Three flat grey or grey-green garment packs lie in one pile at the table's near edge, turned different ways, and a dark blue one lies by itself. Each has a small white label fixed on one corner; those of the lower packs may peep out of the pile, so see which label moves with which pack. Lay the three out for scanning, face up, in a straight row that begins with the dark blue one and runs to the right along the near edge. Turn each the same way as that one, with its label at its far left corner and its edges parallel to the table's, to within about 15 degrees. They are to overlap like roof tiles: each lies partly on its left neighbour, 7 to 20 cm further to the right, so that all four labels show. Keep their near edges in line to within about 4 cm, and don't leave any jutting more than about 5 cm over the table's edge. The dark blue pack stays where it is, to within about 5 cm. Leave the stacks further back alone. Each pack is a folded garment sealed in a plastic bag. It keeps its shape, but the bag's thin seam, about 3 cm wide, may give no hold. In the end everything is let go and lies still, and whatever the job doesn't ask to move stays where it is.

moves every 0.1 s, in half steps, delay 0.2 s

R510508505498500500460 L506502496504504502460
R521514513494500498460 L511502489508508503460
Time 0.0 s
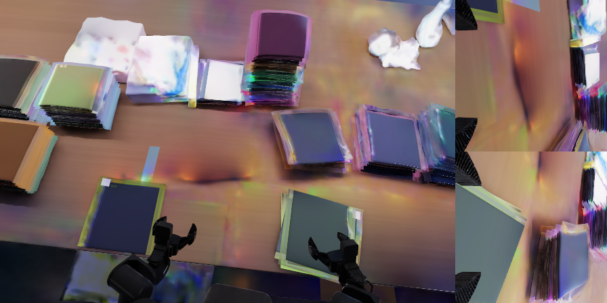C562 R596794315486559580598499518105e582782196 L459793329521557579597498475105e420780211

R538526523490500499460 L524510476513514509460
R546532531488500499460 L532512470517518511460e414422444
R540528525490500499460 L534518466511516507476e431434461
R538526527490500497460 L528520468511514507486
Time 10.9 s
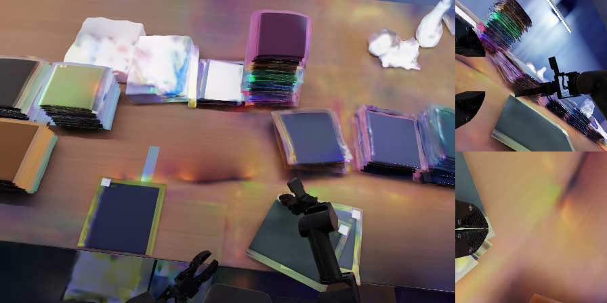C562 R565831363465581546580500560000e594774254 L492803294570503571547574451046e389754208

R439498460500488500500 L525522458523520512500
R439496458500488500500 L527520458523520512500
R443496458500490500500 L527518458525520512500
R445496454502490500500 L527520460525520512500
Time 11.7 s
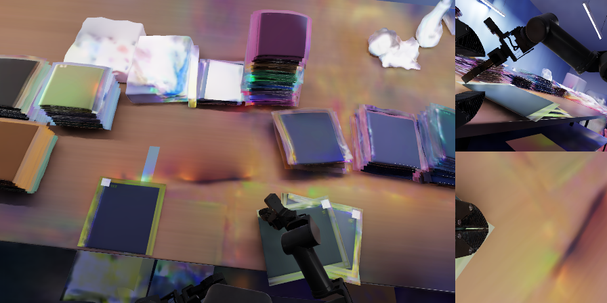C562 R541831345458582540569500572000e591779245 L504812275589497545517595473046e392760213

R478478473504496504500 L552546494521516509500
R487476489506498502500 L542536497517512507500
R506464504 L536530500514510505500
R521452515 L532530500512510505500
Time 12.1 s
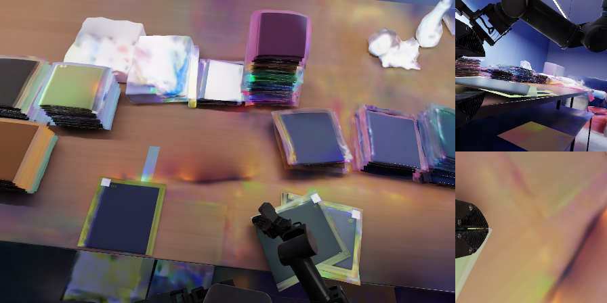C562 R534829337454580539566501575000e591781239 L513821271595498532506599487046e398768217

R526446522 L530526500510508505500
R521452521 L524520500508506503500
R513468515 L516512501504504502500
R513474513 L510506501502502500500
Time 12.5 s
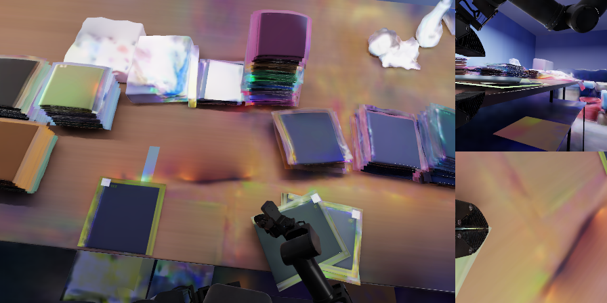C562 R536823337454580539566501575000e593780241 L519827271597499525502600496046e403773220

R515476511 L510506499502502500500
R519474513 L510506499502502502500
R515476511 L508504501
R513478511 L506502500502502500500
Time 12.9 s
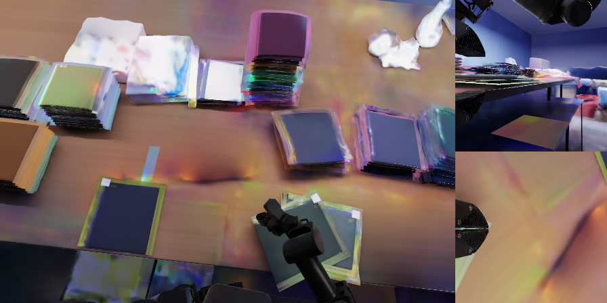C562 R539819338454580540566501575000e595778242 L521829271597500523500600498046e405775221

R513480511 L508502499
R513480511 L508502499502502500500
R513478511 L508502499
R509482509 L504502500
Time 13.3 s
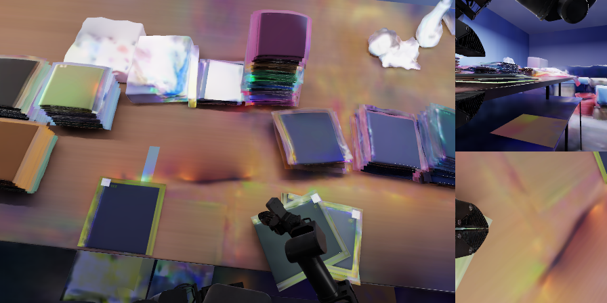C562 R540817338454580540566501575000e596778243 L522830271598500522500600499046e405775222

R507486510e494502502
R505490508e494504500
R500492506
R502492506
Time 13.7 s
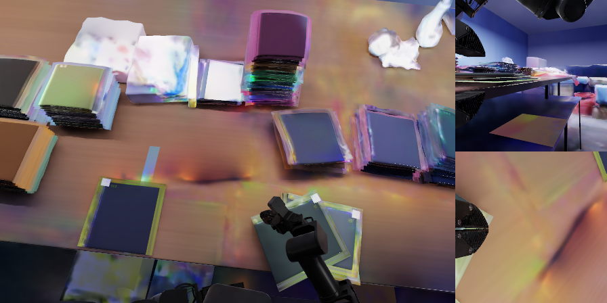C562 R541816339455580540566500575000e596777243 L522830271598500522500600500046e406776222

R502492506
R504492506
R502494504
R500496504
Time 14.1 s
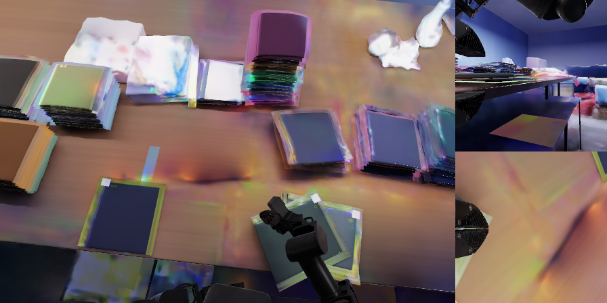C562 R541815339454579540566500575000e596778243 L522830271598500522500600500046e406776222

hold
hold
hold
hold
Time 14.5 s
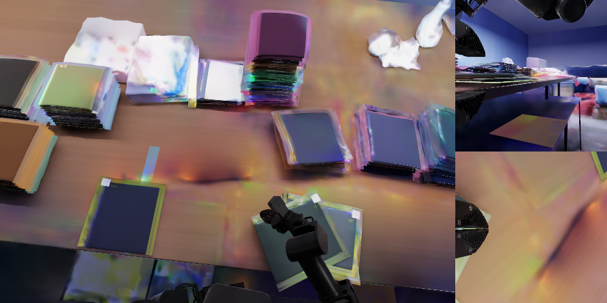C562 R541815340455579541566499575000e596778243 L522830271598500522500600500046e406776222

R515512511498504500500
R530522524498508500500
R542532533498512498500
R547538539496512498500
R547538539496512498500
R547540539498514498500
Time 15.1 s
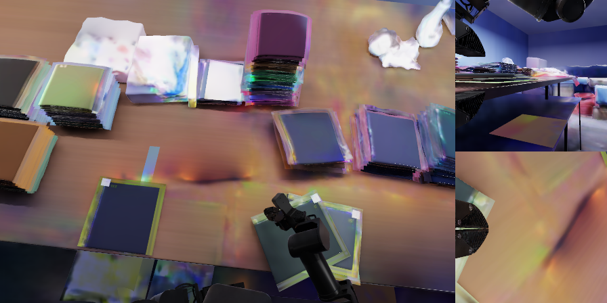C562 R548820345457580542570500571000e595778244 L522830271598500522500600500046e406776222

R543546537498512498500
R529540512498508498500
R517528491
R515516463498504500500
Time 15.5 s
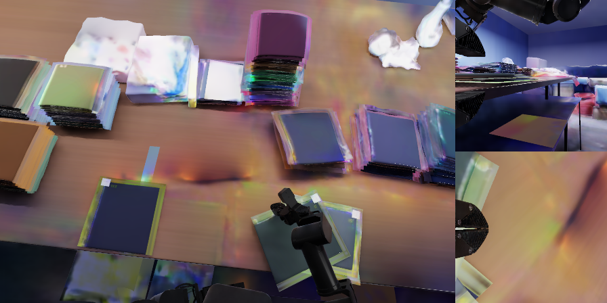C562 R557828352463581545576499565000e594778245 L522830271598500522500600500046e406776222

R524510444500506500500
R530506436502508502500
R529508432502508504500
R524496444500506504500
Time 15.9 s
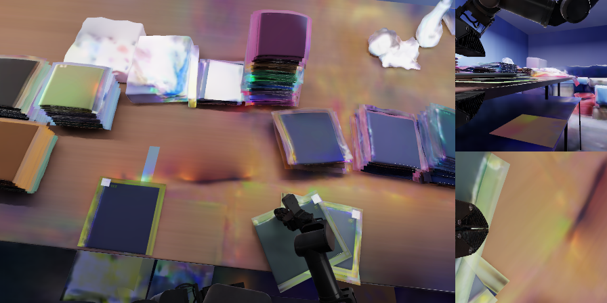C562 R560829346464581546578499563000e595779238 L522830271598500522500600500046e406776222

R519484457500506502500
R523454486
R530432506
R539430519
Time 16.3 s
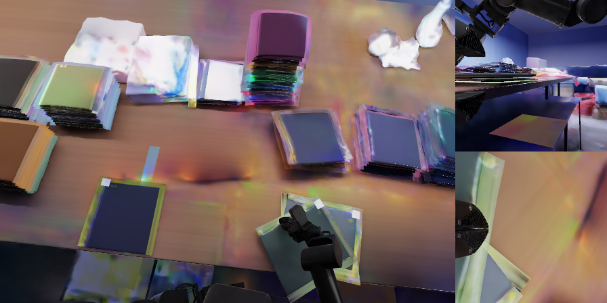C562 R565827336464580548580501559000e597780228 L522830271598500522500600500046e406776222

R539442517
R524472506
R510488503
hold
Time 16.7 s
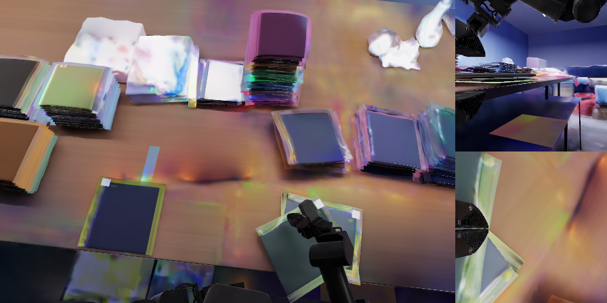C562 R572815338465579549581500559000e602777231 L522830271598500522500600500046e406776222

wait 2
R506500502 L518500499
R514500505498502500500 L534500498
R531500512500506500500 L554498496
R539498515500508500500 L566500497
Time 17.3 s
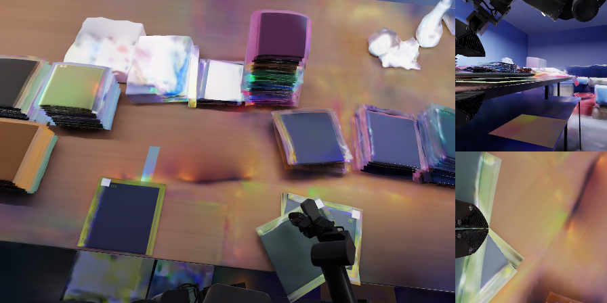C562 R573815339464580549581500559000e603776232 L526830270598500521500600499046e408777222

R533500512500508500500 L556498496
R541498515500508498500 L554500496
R554496520498510498500 L564502496
R549496519500510500500 L556498496
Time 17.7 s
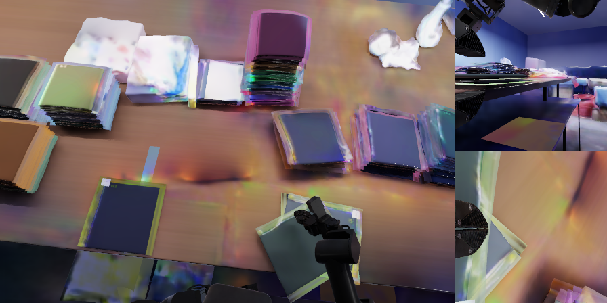C562 R579815341466580550583500555000e604775233 L537830269598500521500600500046e415781222

R550496521500510500500 L556498496
R558498522498512500500 L564502498
R549496519500510500500 L556498496
R554494520500510500500 L552500500
